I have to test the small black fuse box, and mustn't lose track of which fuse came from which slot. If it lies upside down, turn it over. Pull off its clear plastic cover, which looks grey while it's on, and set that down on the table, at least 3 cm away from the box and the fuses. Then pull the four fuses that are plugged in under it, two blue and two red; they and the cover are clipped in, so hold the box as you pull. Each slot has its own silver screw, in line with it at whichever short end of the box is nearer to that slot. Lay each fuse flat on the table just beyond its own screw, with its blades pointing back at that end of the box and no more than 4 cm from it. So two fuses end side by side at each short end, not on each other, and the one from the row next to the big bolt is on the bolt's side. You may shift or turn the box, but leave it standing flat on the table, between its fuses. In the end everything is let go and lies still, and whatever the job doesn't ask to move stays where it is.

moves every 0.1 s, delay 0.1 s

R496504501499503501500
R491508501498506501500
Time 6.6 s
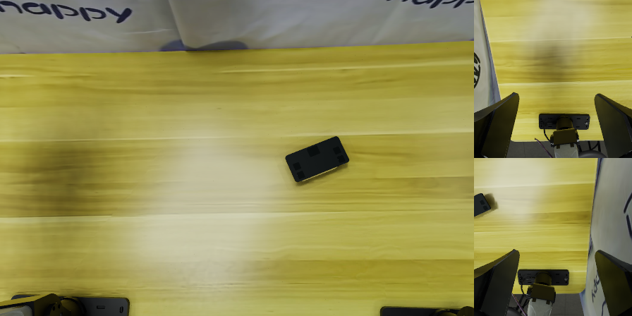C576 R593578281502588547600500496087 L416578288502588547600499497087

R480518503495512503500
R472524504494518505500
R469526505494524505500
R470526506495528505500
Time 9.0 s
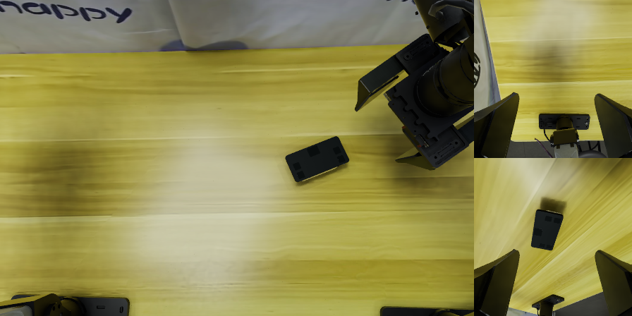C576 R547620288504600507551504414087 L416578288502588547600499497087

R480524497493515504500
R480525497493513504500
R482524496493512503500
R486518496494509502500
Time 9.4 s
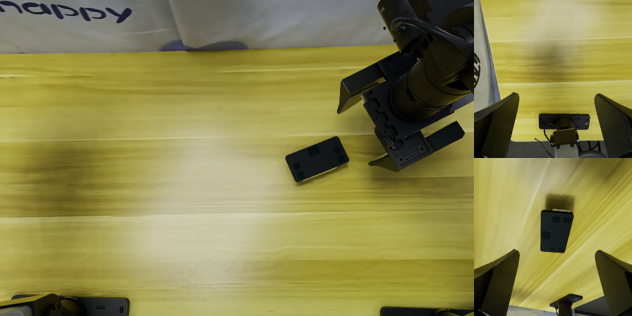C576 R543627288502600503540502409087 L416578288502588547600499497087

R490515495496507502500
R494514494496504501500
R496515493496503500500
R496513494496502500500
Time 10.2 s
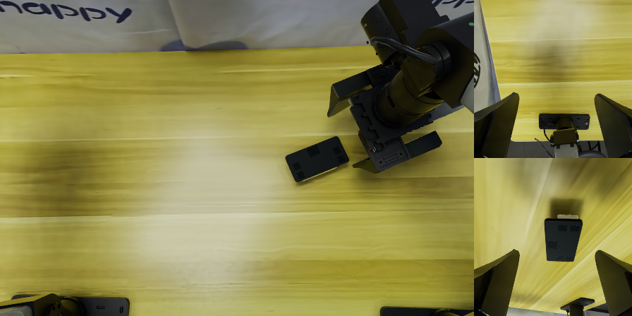C576 R541633289500600503536503407087 L416578288502588547600499497087

R497508493496501500500
R497506493495501500500
R497506492495501500500
R497505491495501500500
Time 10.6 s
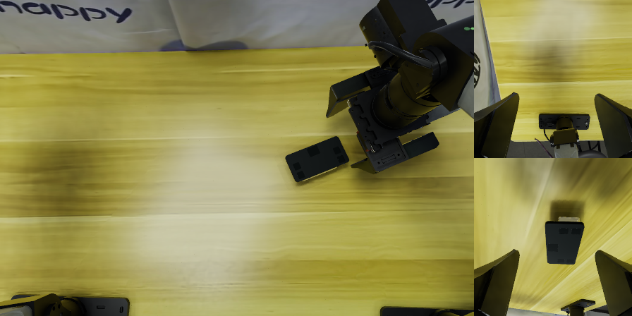C576 R541634289500600503536503407087 L416578288502588547600499497087

R498504491495501500500
R498504492496501499500
R500503492496501499500
R501502493497500499500
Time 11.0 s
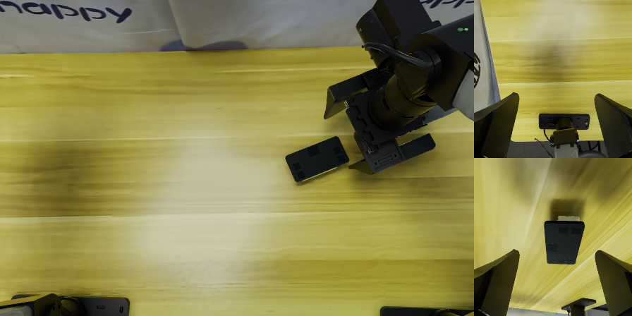C576 R540635289500600502535502406087 L416578288502588547600499497087

R502501494497500499500
R502500494
R502500496
R501500497
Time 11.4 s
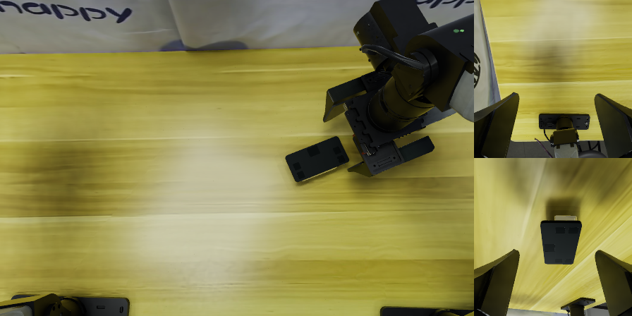C576 R540635288500600500535500406087 L416578288502588547600499497087

hold
hold
hold
hold
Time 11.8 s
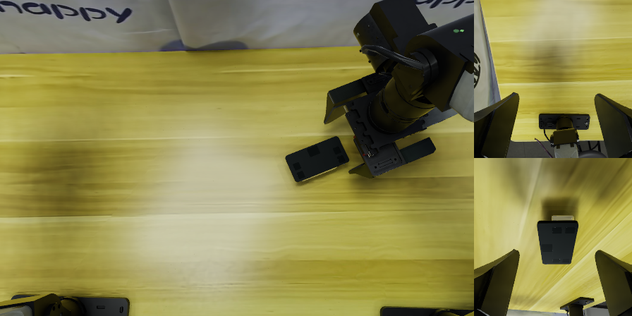C576 R540635287500600499535499406087 L416578288502588547600499497087

R500508500
R499515499
R499517500
R497516505503500501500
R495513510505501502500
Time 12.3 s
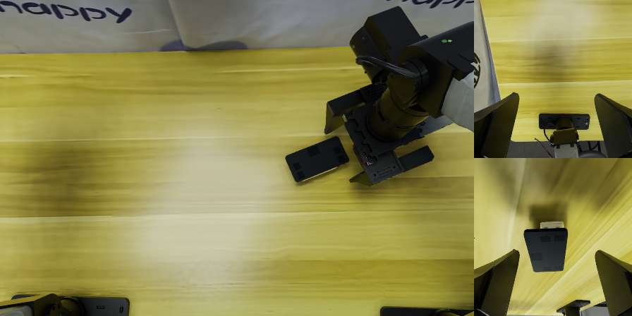C576 R541640284502600494535494407087 L416578288502588547600499497087

R495511511505501502500
R495510512505501502500
R495509512505500502500
R496509511505500502500
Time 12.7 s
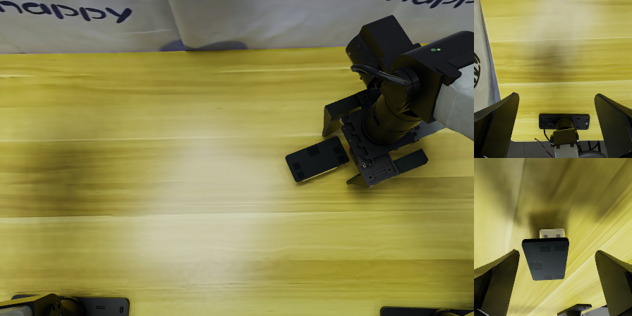C576 R541643284502600495535494406087 L416578288502588547600499497087

R496509510505500502500
R496508510505500502500
R496505510505500502500
R496502511505500502500
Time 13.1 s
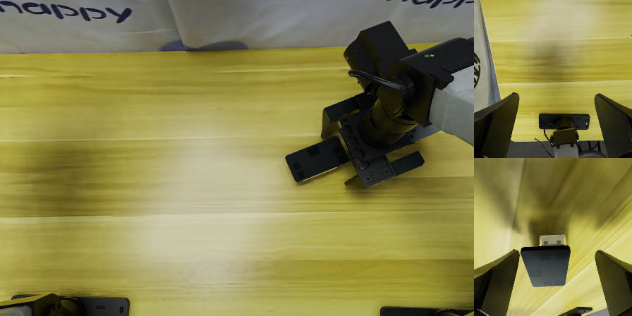C576 R541645284502600495535495406087 L416578288502588547600499497087

R496501510505500502500
R496501509504500502500
R496501509504500502500
R497500508504500501500
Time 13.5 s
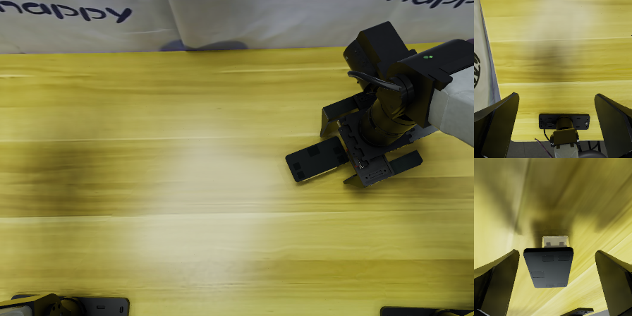C576 R540645285501600497535497406087 L416578288502588547600499497087

R498500505
R499500503
hold
hold
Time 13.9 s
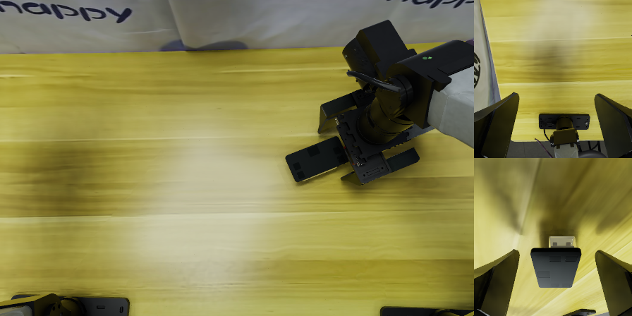C576 R540646286500600499535499406087 L416578288502588547600499497087

hold
hold
R500499500500500500460 L500500500500500500460
R500499499500500500460 L500500500500500500460
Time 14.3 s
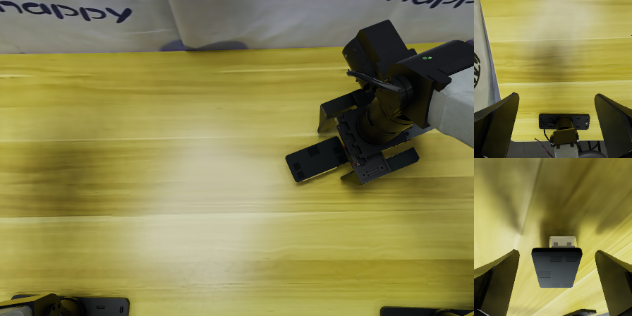C576 R540646287500600499535499406072 L416578288502588547600499497072

R500499499500500500460 L500500500500500500460
R500499500500500500460 L500500500500500500480
R500499500500500500460 L500500500500500500486
R500499499499500500460
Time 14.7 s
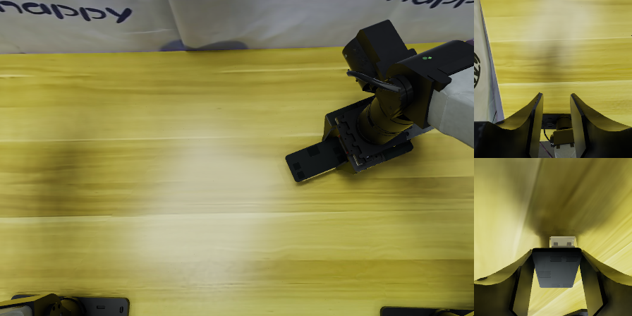C576 R540646287500600499534499406050 L416578288502588547600499497029

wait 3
R500493500
R500487500
R499472500502499499490
R498458500505498498490
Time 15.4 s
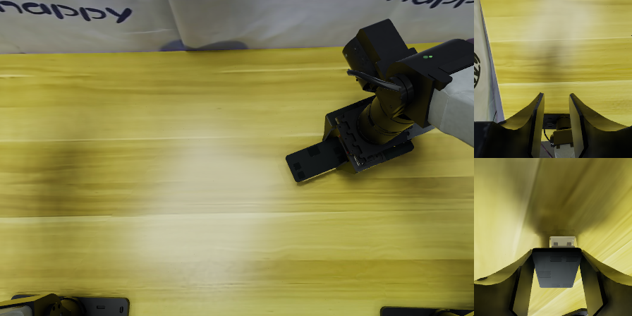C576 R539644287500600499535499406050 L416578288502588547600499497028

R498462499505498499490
R497463499512496496490 L507504502498501498500
R497468499518495494490 L514508503496501495500
R495473500521494492490 L526515506492503491500
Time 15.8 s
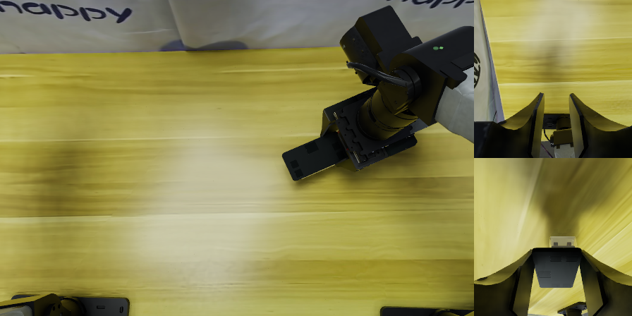C576 R536636286502600506539505408050 L417578289503588547600499497028

R496479502522494492490 L536521508489504486500
R499486509521496493490 L538521507488504485500
R498488513522497493490 L541522504487503484500
R497485515524496494490 L544522503486503483500
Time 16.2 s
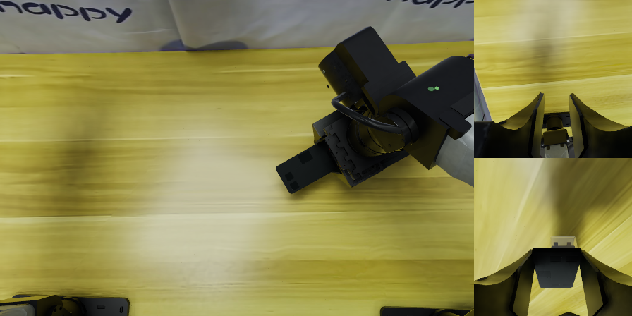C576 R534633283509598519548513413050 L426584293513591539599488494028

R496483515524496495490 L543520501486503483500
R495480516525496496490 L544522502485503482500
R494480517526496496490 L545522502484503481500
R494481517525497496490 L543520501485503482500
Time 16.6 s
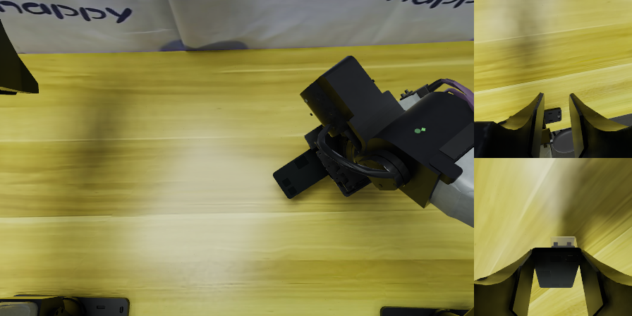C576 R532632282512593535556523420050 L438590295527592527596474492028

R493480517525496496490 L545520502485504482500
R493478519526496496490 L546520503486504482500
R494477518526497497490 L544518504487504482500
R493475518526496497490 L545519505486503482500
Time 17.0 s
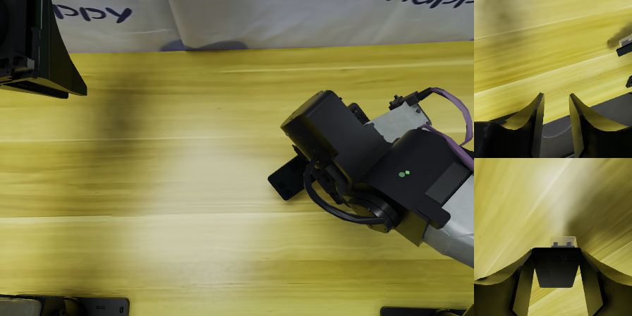C576 R529632282514586549562531428050 L449597297541590513591460493028

R493474518527496496490 L546519505486503481500
R493474518526496497490 L544517504486503482500
R493474518527495496490 L545517504486504481500
R493472518528495496490 L546517504485504481500
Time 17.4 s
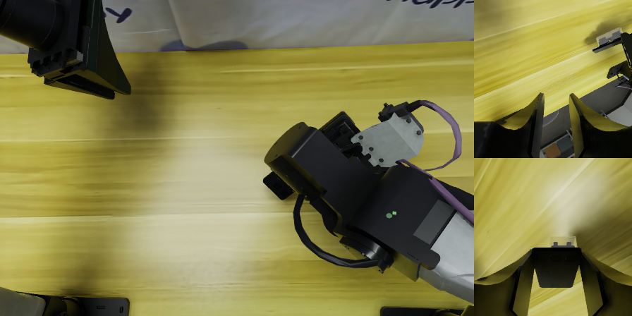C576 R526631282515576563569538438050 L461604299553585501585447495028

R492471518527496497490 L544515504486503481500
R491469518527496498490 L545513504486503481500
R490468518528496498490 L546511506486503480500
R492468516527496498490 L543509505487503481500
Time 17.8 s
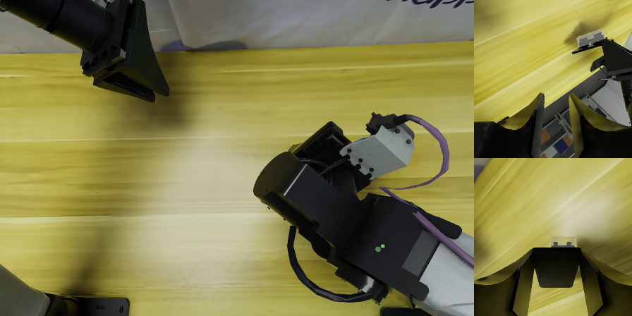C576 R524630283513564576576542451050 L472611301564576489576436500028

R491467515528496498490 L545509507486504480500
R490465516528496499490 L546507506486504480500
R491464515527497500490 L543505506487503481500
R490463515527498501490 L543506501486503482500
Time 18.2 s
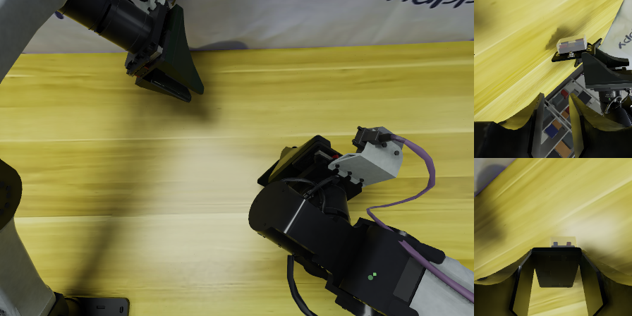C576 R521629283509550586583543466050 L484618305573565478567426504028

R491462514526499502490 L540504498487502483500
R492462513524500502490 L537502497488502484500
R494463513521501503490 L532500496489501486500
R496465512518502504490 L525498498491500488500
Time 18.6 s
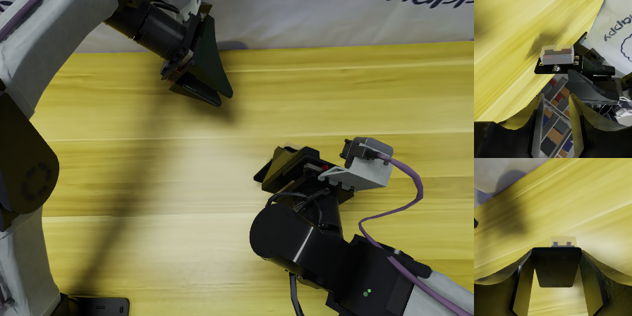C576 R518626284504537593587544478050 L494622304579554470559420510028

R498469510516502504490 L520496496493500490500
R499472509514502504490 L516495493494500492500
R499474508513503504490 L514497490494500494500
R499475507512503505490 L513499487493500495500
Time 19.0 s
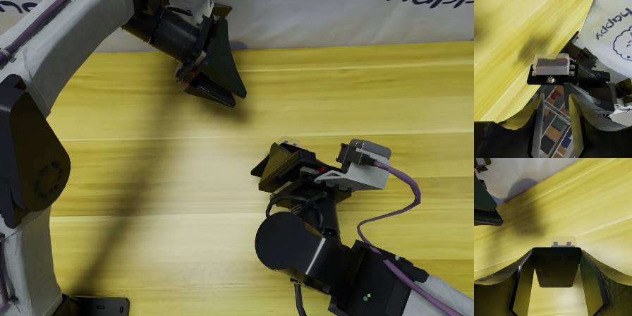C576 R517624285502530595588545484050 L498623304581550470555417511028

R500477507512503504490 L512495487494500496500
R501479506511503504490 L511491488496500495500
R501480506510503504490 L511487488497500495500
R500481506509504504490 L509484490498500495500
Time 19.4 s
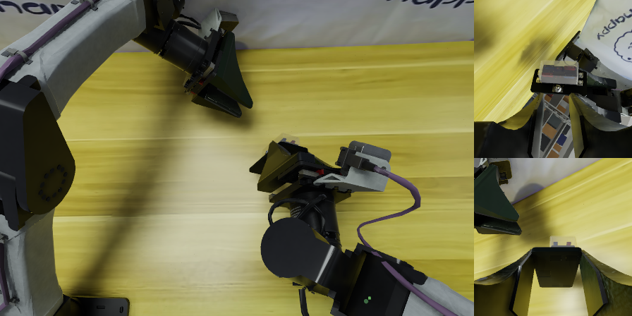C576 R516622285501526597588545487050 L500628301581550468556418514028

R501482506508504504490 L507479492499500494500
R502484505507504504490 L505476494499500494500
R503485505507504504490 L504476494499500494500
R503486505506505504490 L504477493498500494500
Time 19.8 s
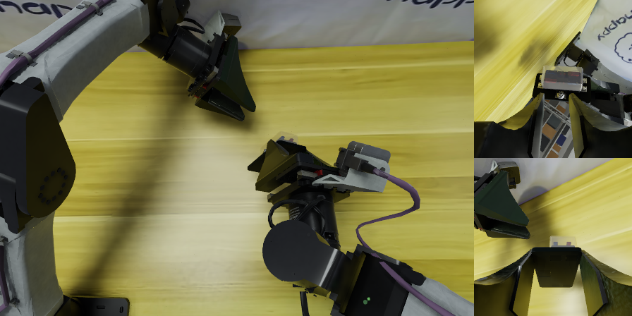C576 R516621286501523597588546488050 L501628301581550468556418514028

R503487504505504504490 L504478493498500495500
R501489503504503504490 L503481494498500495500
R499492502503501503490 L502487495498500497500
R499495501502500502490 L501495496
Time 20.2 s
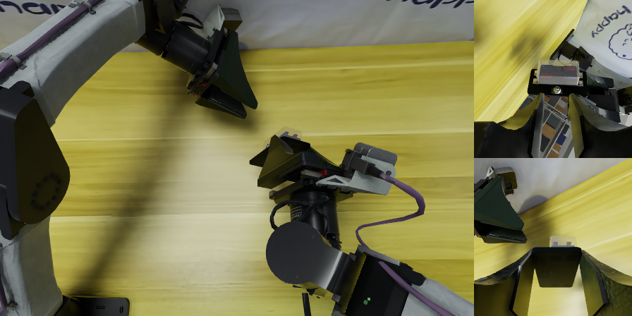C576 R517618286504519598587548487050 L502623300583545469551415513028

R499497500 L500501497
L499502497
L499503498
L499502499
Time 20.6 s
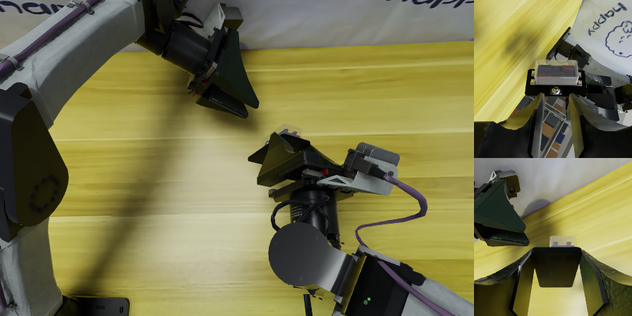C576 R517617287504518598586549488050 L502622300584545468551415514028

L499502499
hold
hold
hold
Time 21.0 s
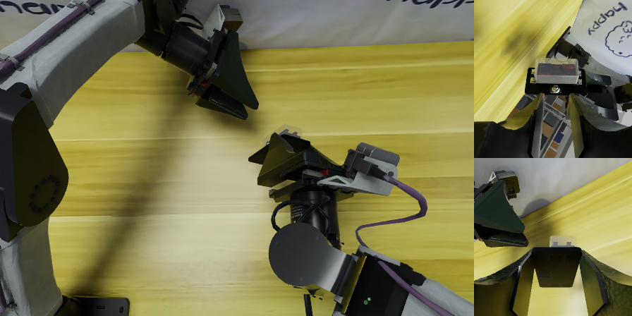C576 R517617287504518598586549488050 L502622299584545468551415515028

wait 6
L507503491501500500500
L512505484501499499500
L514503484503499498500
L516496491507499496500
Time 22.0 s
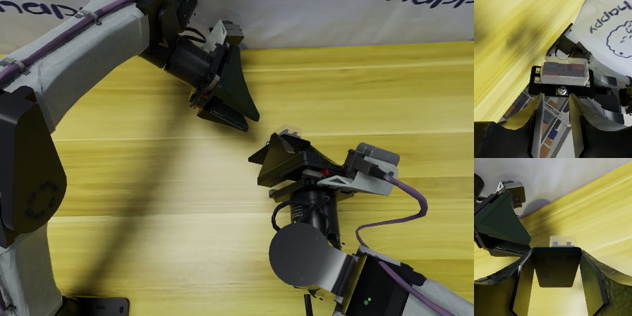C576 R517617287503518598586549488050 L503626292582545464554418521028

L514492498510498494500
L512492499509498495500
L511493499508498495500
L511494501508499495500
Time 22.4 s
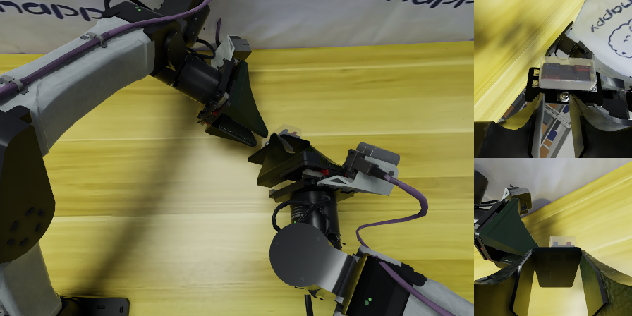C576 R517617287503518598586549488050 L506626288583544466552417520028

L510494501508499495500
L509493501508499496500
L508492499507499496500
L507492498507500496500
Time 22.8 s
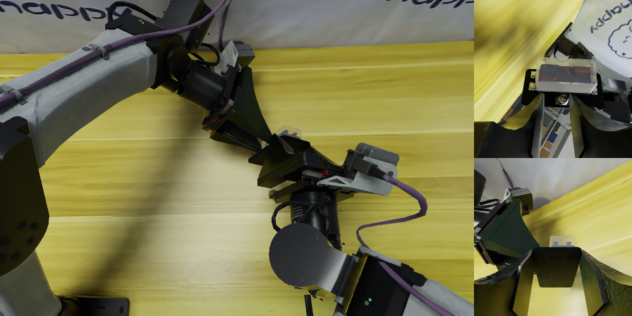C576 R517618286503519598587548488050 L508626286584544467551416520028

L506493501507500497500
L505493502506500497500
L505493502505500497500
L504493501505500498500
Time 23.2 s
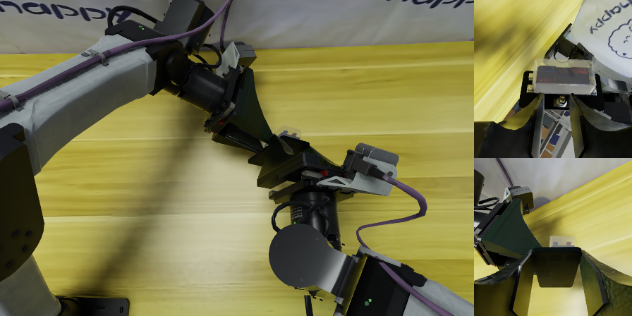C576 R516618286503519598587548488050 L508626286584543468550416519028

L504493501505500498500
L504493501505501498500
L504493501504501498500
L503495501503500498500
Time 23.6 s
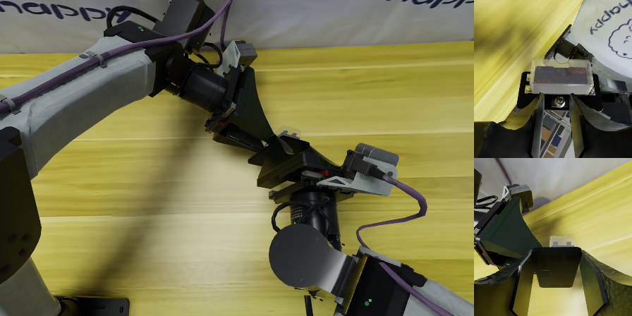C576 R516618286503519598587548488050 L509625286585544469550415516028

L502497501
L501497501
hold
hold
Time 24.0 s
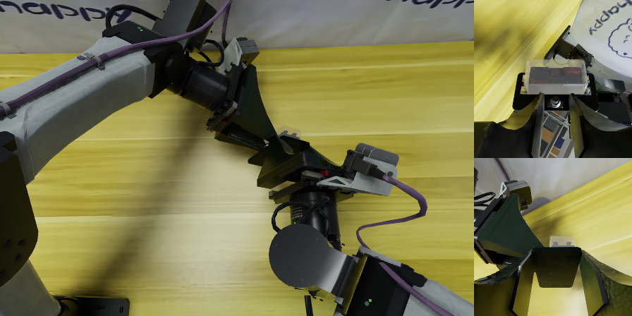C576 R516618286503519598587548488050 L509624286585544470549414515028

hold
L499500500499500500472
L499500500499500500472
L499500500500500500487
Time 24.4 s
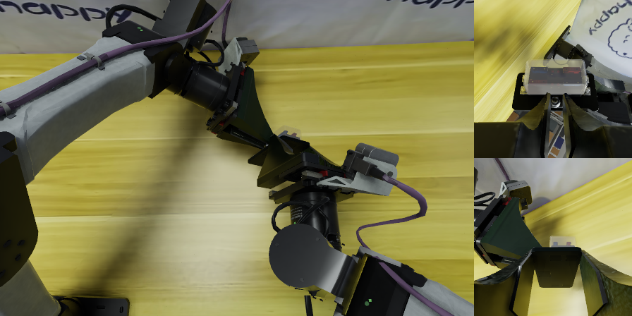C576 R517618286503518598587549488050 L509625287585544471549414515010

L500500500499501499491
L500500500499500499491
L500500500499500499491
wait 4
R499500501500500501538
R499500501500500501538
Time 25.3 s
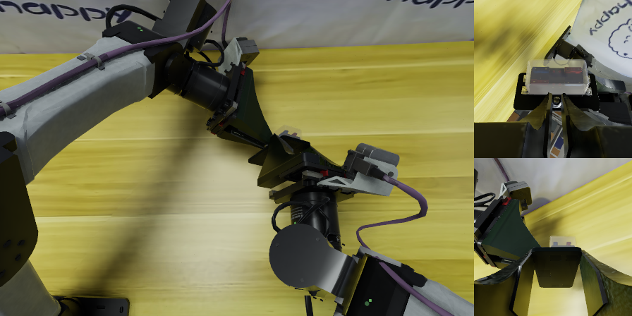C576 R517617286503518598587549488053 L509625286585544470549414515010

R499500500500500500534
L499502501
L499503502
L499503502
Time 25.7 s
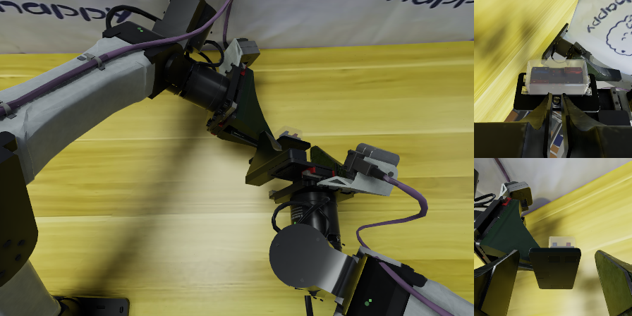C576 R517617286503518598586549488087 L509624286586542469548414516010

L500502502
R499499490 L500502502
R499497479 L500502502
R499494465 L500503501504501500491
R503493457 L500503501506502499491
R507496467499503498500 L499503501507502499491
R519500482500499494500 L498504500513504497491
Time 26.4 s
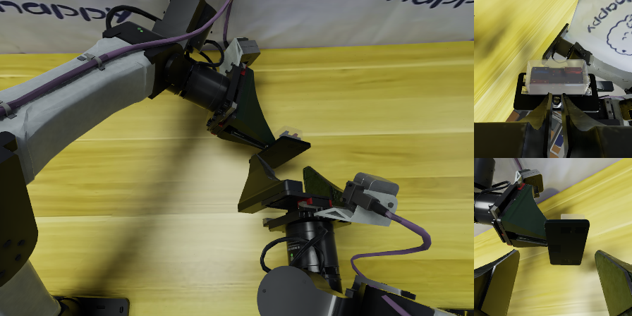C576 R512614275498518598585553492087 L509624286586542470547413513010

R528504494500494490500 L497504498519506494491
R533505497501487487500 L497503497525507492491
R527505498500482486500 L497499499529508490491
R520504498500479486500 L498494501532508489491
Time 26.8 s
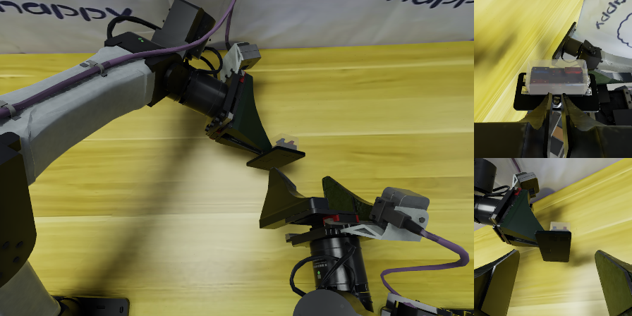C576 R522613273493517598588548498087 L508628284586541470543410499010

R515504497500476486500 L499492502534509488491
R514507495500475485500 L499494501534509488491
R513510494500474484500 L500495501534509488491
R512513492499473483500 L500496501534509488491
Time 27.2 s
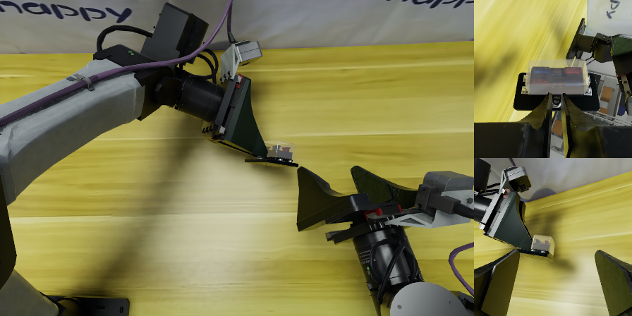C576 R530609275478515596589543514087 L507628283588540474533410472010

R512519491498472481500 L501495502534509488491
R510524489497471480500 L501495502534510487491
R507527486496470480500 L502494502535510487491
R502530485495469480500 L502495501535510487491
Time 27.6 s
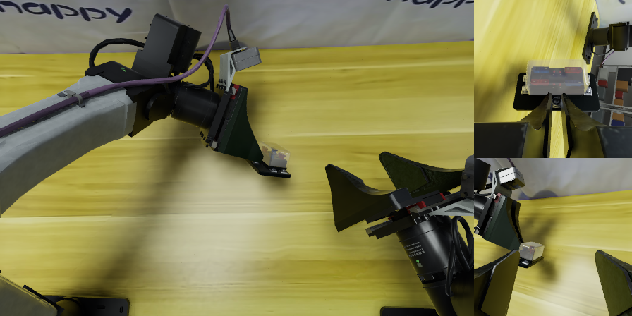C576 R538607276464515592590533529087 L505630282590538478521418447010

R499529484495468481500 L502494500534511486491
R495527484495467483500 L503493501534511486491
R493523483496467485500 L503493501535511486491
R488517484497467487500 L503494500535511486491
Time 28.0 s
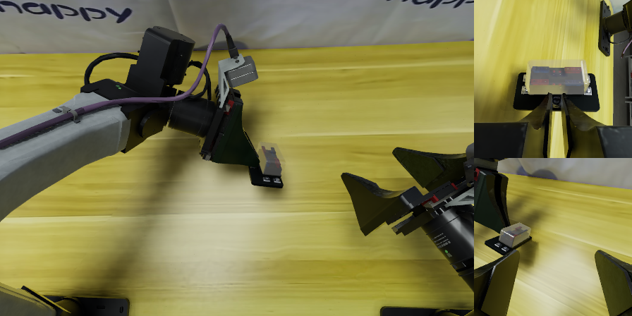C576 R542613276450524583586521546087 L504632281591535479509433427010

R485513486498467489500 L503495500535511485491
R481511489499468490500 L503495501535511485491
R480511490500469491500 L503496502535511485491
R474512492501470491500 L503496503536511485491
